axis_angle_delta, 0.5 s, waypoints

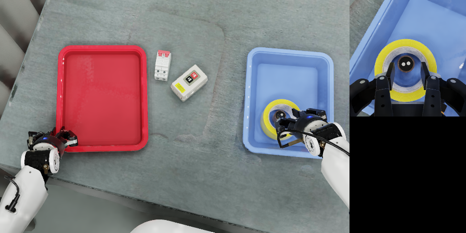R 495 -216 87, 44 30 -84, 57 -82 1, 42. L 311 393 42, 55 17 -82, -31 95 -1, 21. Camera 118 9 1237, 25 6 -97, 24 -97 0

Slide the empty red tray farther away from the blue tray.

right position: -1.3 -1.7 2.2; rotation: 0.76 -0.17 -0.63 0.3; gripper: 4.2
left position: 8.6 5.1 0.5; rotation: 0.04 -0.11 -0.99 6.6; gripper: 0.0
